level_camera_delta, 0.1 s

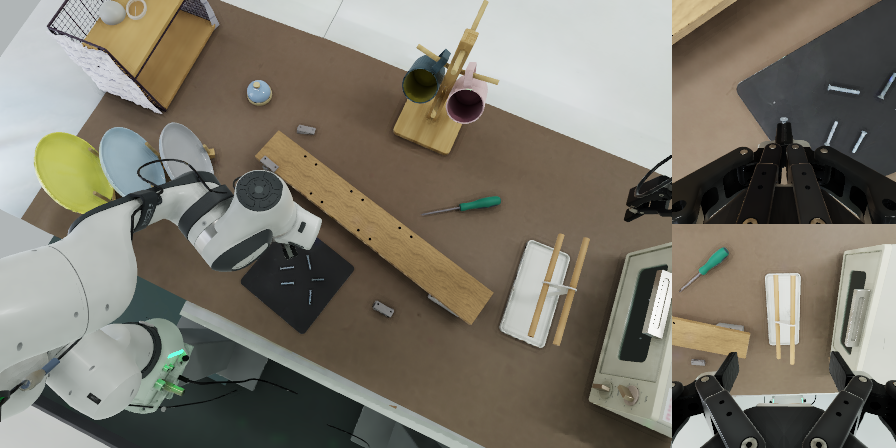R 490 598 148, 2 100 -7, 91 -5 -41, 88. L -115 924 202, 0 100 0, 38 0 -93, 3. Camera 979, 0 97 25, 100 0 0

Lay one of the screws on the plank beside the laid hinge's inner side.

L490468545500487500497
